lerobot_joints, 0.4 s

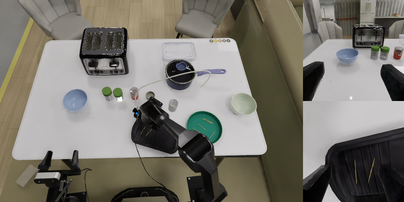R joints 31 118 -88 0 57 70, 353 -46 54, 10 7 -99, -57 -82 -12, 69. L joints -4 1 3 0 5 2, 186 296 185, 100 -1 -7, -1 -100 -5, 82. Camera 5 -46 975, 45 -3 -89, -6 -100 1
{"right_j1.pos": 31.3, "right_j2.pos": 117.9, "right_j3.pos": -88.2, "right_j4.pos": 0.0, "right_j5.pos": 57.2, "right_j6.pos": 70.5, "right_grip.pos": 85, "left_j1.pos": -4.2, "left_j2.pos": 0.9, "left_j3.pos": 2.9, "left_j4.pos": -0.4, "left_j5.pos": 4.7, "left_j6.pos": 2.2, "left_grip.pos": 100}

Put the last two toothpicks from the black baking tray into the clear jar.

{"right_j1.pos": 32.1, "right_j2.pos": 120.5, "right_j3.pos": -91.2, "right_j4.pos": 0.0, "right_j5.pos": 64.9, "right_j6.pos": 73.4, "right_grip.pos": 86, "left_j1.pos": -4.2, "left_j2.pos": 0.9, "left_j3.pos": 2.9, "left_j4.pos": -0.4, "left_j5.pos": 4.7, "left_j6.pos": 2.2, "left_grip.pos": 100}
